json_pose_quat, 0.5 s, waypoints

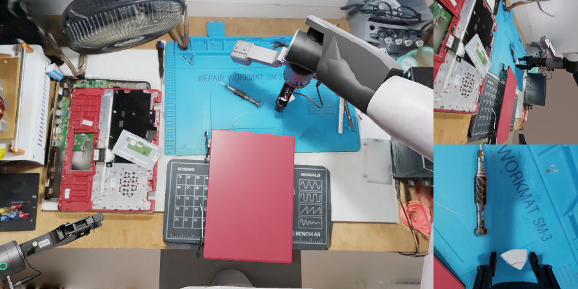R 493 -102 19, 0 0 -100, 90 -44 0, 48. L 183 289 151, 43 -80 -42, 20 -38 91, 33. Camera 163 52 987, 21 1 -98, 2 -100 0
{"right": {"position": [0.493, -0.102, 0.019], "rotation": [0.002, 0.850, 0.527, -0.001], "gripper": 0.048}, "left": {"position": [0.183, 0.289, 0.151], "rotation": [0.520, 0.818, 0.206, 0.134], "gripper": 0.033}}

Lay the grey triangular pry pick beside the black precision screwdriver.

{"right": {"position": [0.492, -0.109, 0.069]}, "left": {"rotation": [0.519, 0.819, 0.206, 0.134], "gripper": 0.034}}
